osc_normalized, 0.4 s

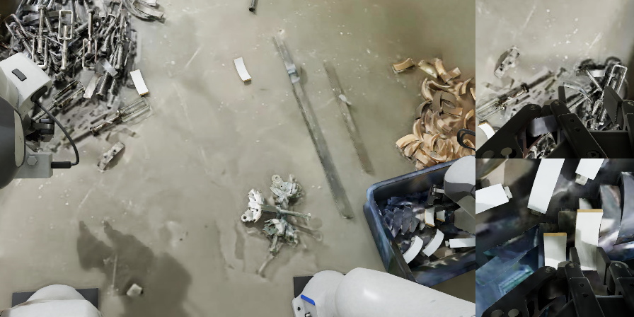R 212 -571 63, -7 6 -100, 35 94 3, 22. L 334 337 202, 0 0 -100, 0 100 0, 44. Camera 111 122 1046, 21 -20 -96, -5 -98 20

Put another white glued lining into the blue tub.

[0.001, -0.005, 0.004, -0.002, -0.003, 0.001, 0.99, 0.000, 0.000, 0.000, 0.000, 0.000, 0.000, 0.02]
